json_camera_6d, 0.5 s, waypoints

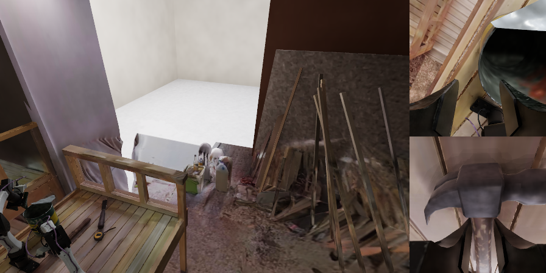R -997 768 1462, 2 90 44, -94 -14 31, 29. L -1296 505 1471, -11 57 81, 98 -10 20, 55. Camera 1363, 0 -89 -45
{"right": {"position": [-0.997, 0.768, 1.462], "rotation": [-0.336, 0.422, -0.842, -0.942, -0.136, 0.307], "gripper": 0.029}, "left": {"position": [-1.296, 0.505, 1.471], "rotation": [-0.191, -0.815, 0.547, 0.975, -0.095, 0.199], "gripper": 0.055}}

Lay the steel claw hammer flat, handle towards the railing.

{"right": {"position": [-1.003, 0.770, 1.463], "rotation": [-0.327, 0.421, -0.846, -0.945, -0.136, 0.298], "gripper": 0.000}, "left": {"position": [-1.288, 0.501, 1.467], "rotation": [-0.161, -0.835, 0.527, 0.983, -0.085, 0.165], "gripper": 0.055}}
